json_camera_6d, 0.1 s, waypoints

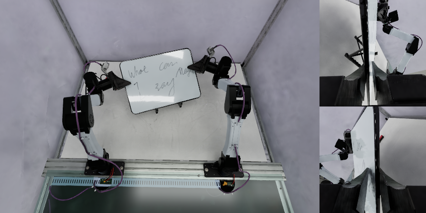R 179 -235 1022, -91 -38 15, 18 -6 98, 19. L -176 -133 962, 87 -41 26, 27 -3 -96, 10. Camera 949, 0 -50 -86
{"right": {"position": [0.179, -0.235, 1.022], "rotation": [0.362, -0.924, -0.123, 0.181, -0.059, 0.982], "gripper": 0.019}, "left": {"position": [-0.176, -0.133, 0.962], "rotation": [-0.408, -0.909, -0.081, 0.267, -0.034, -0.963], "gripper": 0.010}}

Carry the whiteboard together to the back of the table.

{"right": {"position": [0.202, -0.268, 1.013], "rotation": [0.449, -0.853, -0.266, 0.297, -0.139, 0.945], "gripper": 0.000}, "left": {"position": [-0.167, -0.190, 0.979], "rotation": [-0.339, -0.937, -0.084, 0.200, 0.015, -0.980], "gripper": 0.000}}
